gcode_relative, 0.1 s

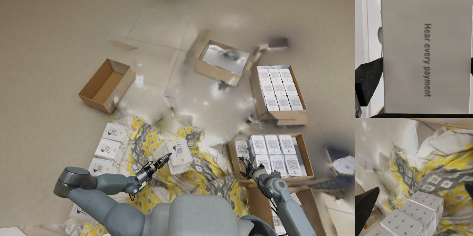R 343 -317 318, 53 34 -78, -75 -23 -62, 101. L 374 117 335, 65 -75 -11, 4 -10 99, 90. Camera 76 53 1488, 44 3 -90, 5 -100 -1

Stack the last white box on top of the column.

T1 G91 G1 X0.0 Y0.0 Z0.0 A0.0 B0.0 C0.0 S101.4
T2 G91 G1 X0.1 Y-0.3 Z0.7 A0.2 B0.0 C0.3 S101.4
